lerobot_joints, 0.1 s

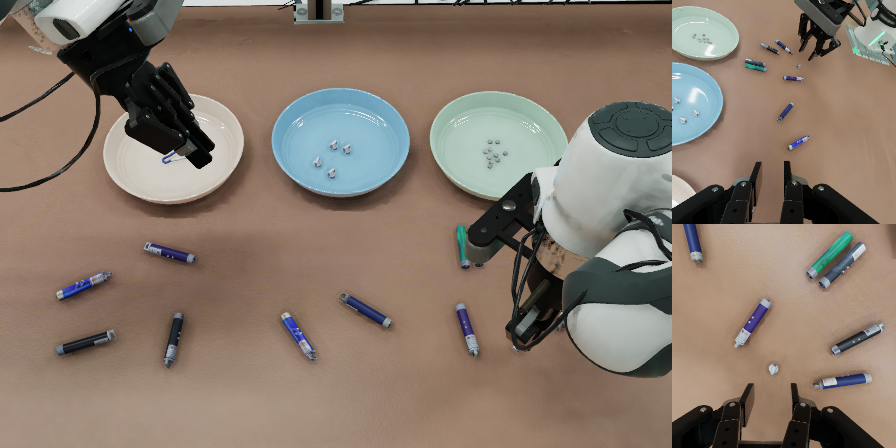R joints 25 11 10 -144 -4 154 -5, 369 -248 62, -1 0 -100, 70 -71 -1, 40. L joints 20 33 -50 -105 -17 126 69, 518 136 214, -28 -58 -76, -94 1 33, 25. Camera -8 -2 854, 55 -1 -83, -1 -100 1
{"right_j1.pos": 25.5, "right_j2.pos": 10.6, "right_j3.pos": 10.3, "right_j4.pos": -143.9, "right_j5.pos": -4.1, "right_j6.pos": 154.0, "right_j7.pos": -5.3, "right_grip.pos": 45, "left_j1.pos": 19.8, "left_j2.pos": 32.7, "left_j3.pos": -50.4, "left_j4.pos": -105.1, "left_j5.pos": -17.4, "left_j6.pos": 125.6, "left_j7.pos": 69.1, "left_grip.pos": 28}

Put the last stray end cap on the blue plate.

{"right_j1.pos": 25.6, "right_j2.pos": 10.5, "right_j3.pos": 10.4, "right_j4.pos": -144.5, "right_j5.pos": -4.9, "right_j6.pos": 154.8, "right_j7.pos": -4.2, "right_grip.pos": 45, "left_j1.pos": 19.8, "left_j2.pos": 32.7, "left_j3.pos": -50.4, "left_j4.pos": -105.1, "left_j5.pos": -17.4, "left_j6.pos": 125.6, "left_j7.pos": 69.1, "left_grip.pos": 29}
